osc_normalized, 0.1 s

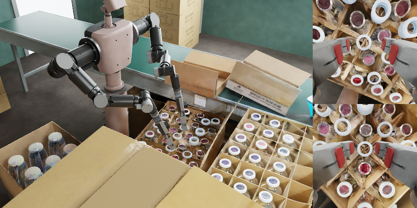R 487 -56 39, 24 30 -92, 77 -64 -1, 71. L 456 161 39, 17 12 -98, 56 -83 -1, 106. Camera 1226 -1293 1319, -47 68 -56, 83 56 0

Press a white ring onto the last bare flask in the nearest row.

[0.004, 0.002, 0.006, 0.000, 0.000, 0.000, -0.34, 0.008, -0.006, 0.009, 0.000, 0.000, 0.000, -0.99]
